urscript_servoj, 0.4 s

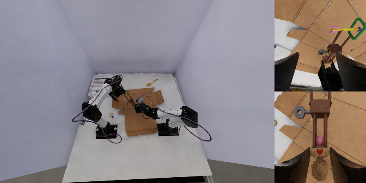R joints 67 75 32 13 23 22, 188 7 116, 67 59 -46, 60 -79 -14, 40. L joints -25 92 87 -77 -2 -69, 263 158 189, 16 -2 -99, 70 -70 13, 82. Camera -167 16 957, 54 -3 -84, -3 -100 1
servoj([1.1734, 1.3159, 0.5565, 0.2327, 0.3962, 0.3882]) # right
rq_move(146) # right
servoj([-0.4326, 1.5973, 1.5123, -1.3367, -0.0378, -1.2082]) # left
rq_move(31) # left

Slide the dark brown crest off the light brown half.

servoj([1.1861, 1.4382, 0.7069, 0.1454, 0.2791, 0.1929]) # right
rq_move(255) # right
servoj([-0.4328, 1.6423, 1.4894, -1.3609, -0.1072, -1.3235]) # left
rq_move(27) # left
